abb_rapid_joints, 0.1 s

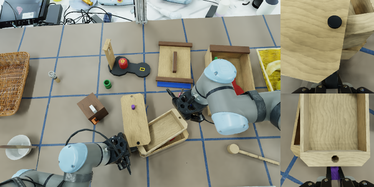R joints 94 -85 126 -127 -81 -116, 399 -165 85, -9 15 -98, 87 49 0, 13. L joints -101 -98 -157 -1 67 57, 271 79 21, 15 -43 -89, -95 -33 0, 18. Camera 174 -3 817, 41 3 -91, -3 -100 -4
T_ROB_R: MoveAbsJ [94.4,-85.4,125.8,-127.1,-81.1,-115.8], vmax, fine, tool0;
T_ROB_R: g_MoveTo 13.2;
T_ROB_L: MoveAbsJ [-100.8,-97.8,-156.6,-0.9,66.6,57.2], vmax, fine, tool0;
T_ROB_L: g_MoveTo 17.5;

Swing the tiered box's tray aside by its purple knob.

T_ROB_R: MoveAbsJ [96.2,-81.9,121.1,-125.3,-81.4,-120.1], vmax, fine, tool0;
T_ROB_R: g_MoveTo 0.0;
T_ROB_L: g_MoveTo 0.0;
